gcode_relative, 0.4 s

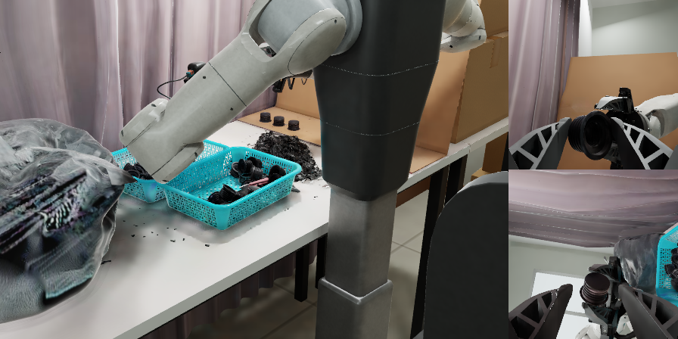R 392 -104 264, 34 93 12, 13 8 -99, 48. L 398 -46 267, 16 -91 37, -99 -17 0, 39. Camera -642 973 626, 63 -67 -39, -72 -69 1

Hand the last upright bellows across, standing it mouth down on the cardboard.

T1 G91 G1 X1.1 Y0.7 Z-0.3 A-0.1 B0.0 C3.0 S48.7
T2 G91 G1 X0.1 Y-0.5 Z0.3 A-0.5 B0.0 C-3.6 S0.0
